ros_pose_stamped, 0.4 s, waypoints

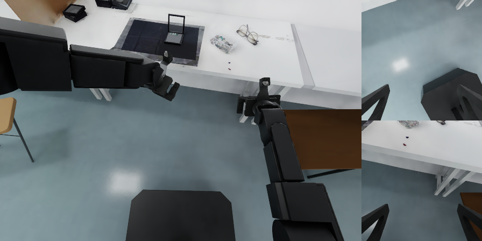R 601 -266 58, 82 -8 -56, -1 -99 14, 99. L 607 95 88, 30 -16 -94, -47 -88 0, 99. Base. Camera 217 25 580, 47 -1 -88, 2 -100 2
right_pose: {position: {x: 0.6007, y: -0.2659, z: 0.0585}, orientation: {x: 0.883, y: 0.028, z: 0.464, w: 0.062}}
right_gripper: {position: 0.0988}
left_pose: {position: {x: 0.6069, y: 0.0954, z: 0.0879}, orientation: {x: 0.956, y: -0.238, z: 0.168, w: 0.044}}
left_gripper: {position: 0.0990}
base: {forward: 0.0000, left: 0.0000, turn_left: 0.000}

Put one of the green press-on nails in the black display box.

left_pose: {position: {x: 0.6069, y: 0.0951, z: 0.0879}, orientation: {x: 0.955, y: -0.238, z: 0.168, w: 0.045}}
base: {forward: 0.0170, left: -0.0110, turn_left: 0.000}
